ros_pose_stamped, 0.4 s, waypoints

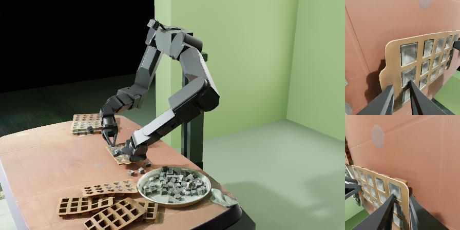R 473 175 39, -1 64 -77, 4 -77 -64, 22. L 419 347 40, 9 -62 -78, 8 -78 62, 22. Base. Camera 750 1871 810, -30 -89 -34, -95 32 0
right_pose: {position: {x: 0.4732, y: 0.1751, z: 0.0393}, orientation: {x: -0.940, y: -0.021, z: -0.003, w: 0.341}}
right_gripper: {position: 0.0223}
left_pose: {position: {x: 0.4189, y: 0.3472, z: 0.0401}, orientation: {x: 0.942, y: 0.053, z: 0.030, w: 0.330}}
left_gripper: {position: 0.0217}
base: {forward: 0.0000, left: 0.0000, turn_left: 0.000}

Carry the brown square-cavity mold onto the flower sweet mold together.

right_pose: {position: {x: 0.4721, y: 0.1779, z: 0.0453}, orientation: {x: -0.938, y: -0.028, z: -0.006, w: 0.345}}
right_gripper: {position: 0.0183}
left_pose: {position: {x: 0.4208, y: 0.3445, z: 0.0433}, orientation: {x: 0.939, y: 0.054, z: 0.032, w: 0.339}}
left_gripper: {position: 0.0168}
base: {forward: 0.0000, left: 0.0001, turn_left: 0.000}
